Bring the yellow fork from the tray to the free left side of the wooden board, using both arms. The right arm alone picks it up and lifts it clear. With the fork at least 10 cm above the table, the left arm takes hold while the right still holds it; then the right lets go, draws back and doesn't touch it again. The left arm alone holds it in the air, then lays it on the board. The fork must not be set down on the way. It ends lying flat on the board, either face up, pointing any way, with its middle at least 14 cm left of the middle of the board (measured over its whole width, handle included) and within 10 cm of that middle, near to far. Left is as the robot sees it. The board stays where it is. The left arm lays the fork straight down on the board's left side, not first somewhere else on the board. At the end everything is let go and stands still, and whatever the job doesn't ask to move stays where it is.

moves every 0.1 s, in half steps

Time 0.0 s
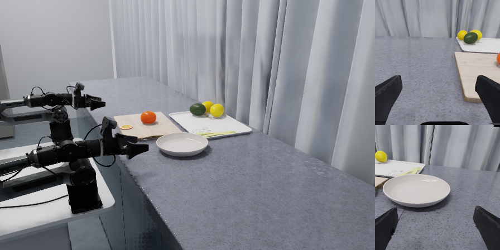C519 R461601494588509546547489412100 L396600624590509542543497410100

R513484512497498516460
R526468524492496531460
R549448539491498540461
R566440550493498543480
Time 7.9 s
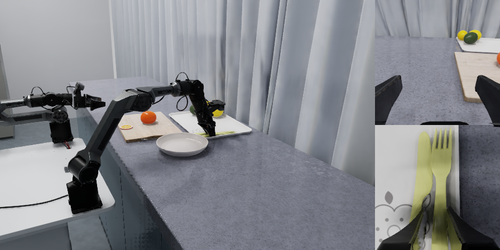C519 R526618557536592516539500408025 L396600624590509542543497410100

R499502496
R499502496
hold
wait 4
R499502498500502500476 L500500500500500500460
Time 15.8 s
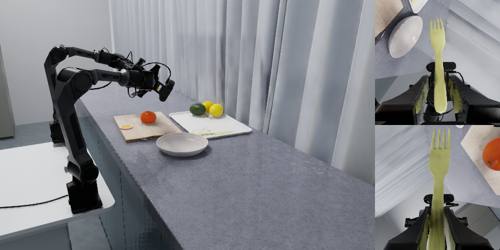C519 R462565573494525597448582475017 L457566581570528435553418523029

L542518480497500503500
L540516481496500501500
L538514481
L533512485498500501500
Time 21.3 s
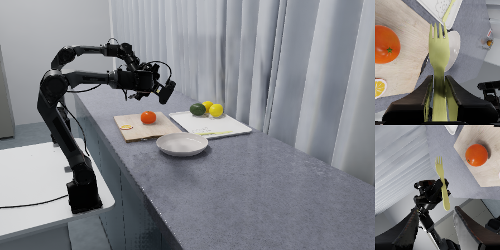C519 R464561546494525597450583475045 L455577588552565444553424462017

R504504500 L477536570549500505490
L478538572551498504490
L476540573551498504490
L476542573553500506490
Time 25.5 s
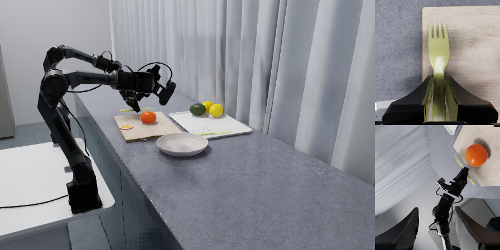C519 R464562546494525597448582476045 L440610620544588517533501406017

L502520506
L502524506
L502522506
L502522506
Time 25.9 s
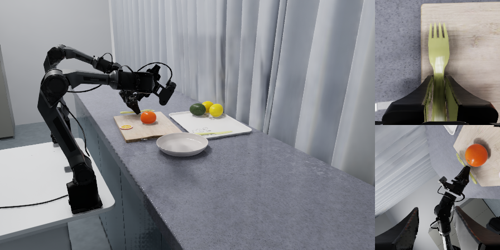C519 R464562546494525597448582476045 L440613621545588517533502406017

L501520504
L501516504
L500512504
L501508504
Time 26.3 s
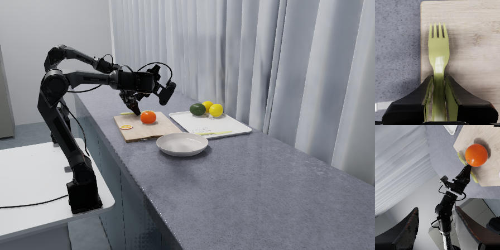C519 R464562546494525597448582476045 L440614621545588517533502406017

L501508504
L501508504
L501508504
L501506504
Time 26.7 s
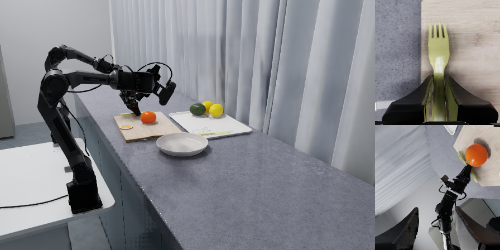C519 R464562546494525597448582476045 L440615621544588517534501406017

L499502503
L501500502
hold
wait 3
L500500500500500500518
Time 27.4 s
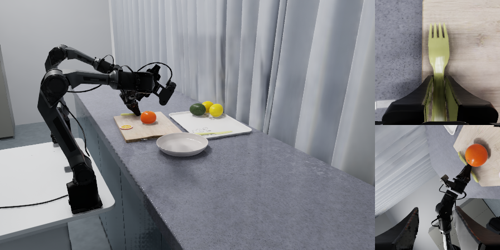C519 R464562546494525597448582476045 L440615621544588517535501406018

L500500500500500500518
L500500500500500500513
hold
hold
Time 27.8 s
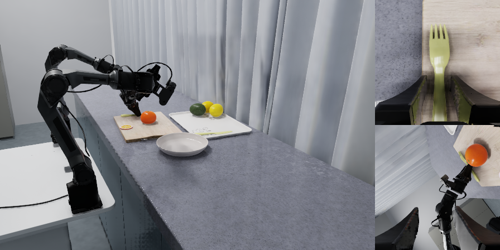C519 R464562546494525597448582476045 L440615621544588517535501406033

hold
L500486500
L499474498
L492446496501500497500
L483422494500502496500
L467408487
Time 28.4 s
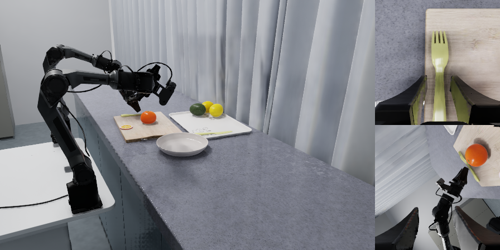C519 R464562546494525597448582476045 L439607621545587518536501407033

L457408482502502495500
L465440487
L481468490
L492488496
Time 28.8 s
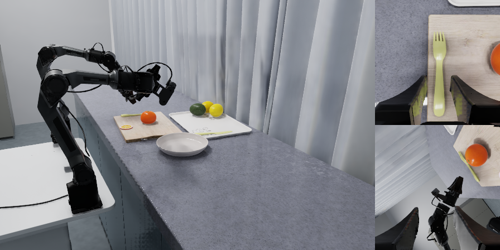C519 R464562546494525597448582476045 L435599620547587518535500407033

L497492497
L497492497
L497492497
L499494498
L500496500
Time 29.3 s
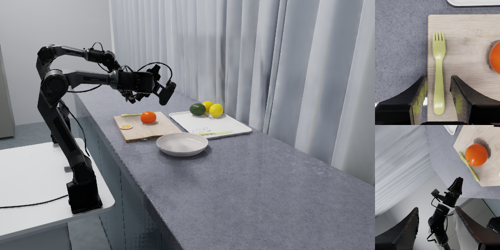C519 R464562546494525597448582476045 L435598619547587518535501406033

hold
hold
hold
hold
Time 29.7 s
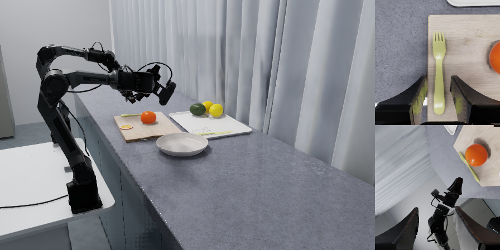C519 R464562546494525597448582476045 L435598619547587518535501406033

hold
hold
hold
hold
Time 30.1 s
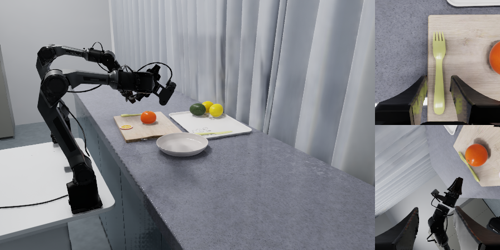C519 R464562546494525597448582476045 L435598619547587518535501406033

hold
hold
hold
hold
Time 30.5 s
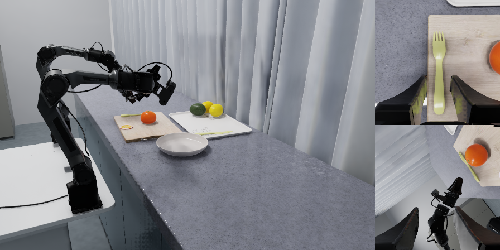C519 R464562546494525597448582476045 L435598619547587518535501406033

done
